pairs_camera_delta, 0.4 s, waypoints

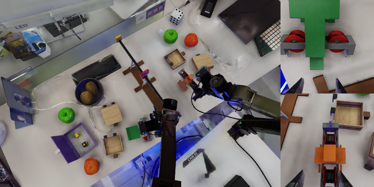R 258 -47 962, -48 -28 83, 74 -64 21, 39. L 70 157 981, -25 27 93, -25 -95 21, 41. Camera 1062, 1 -23 -97

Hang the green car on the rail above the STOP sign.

R: position x=+2 y=-13 z=-8 rotation rx=+3.9 ry=+0.0 rz=+2.0 grip=-1 | L: position x=-1 y=+4 z=+0 rotation rx=-1.2 ry=-0.4 rz=+0.1 grip=+1
